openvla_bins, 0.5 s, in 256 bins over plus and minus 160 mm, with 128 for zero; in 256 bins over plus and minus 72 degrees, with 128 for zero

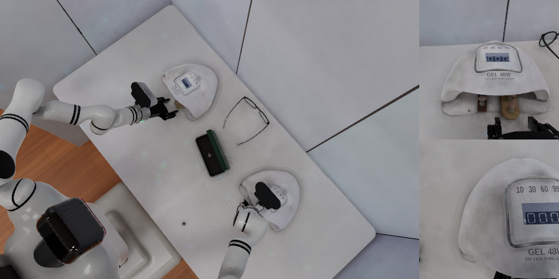R 150 255 1287, 14 8 99, 62 77 -15, 28. L -149 -124 1343, 54 -21 81, 56 81 -17, 48. Camera 1335, 0 -19 -98

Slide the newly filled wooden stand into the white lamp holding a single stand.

128 127 127 137 139 126 112 128 128 128 128 128 128 189
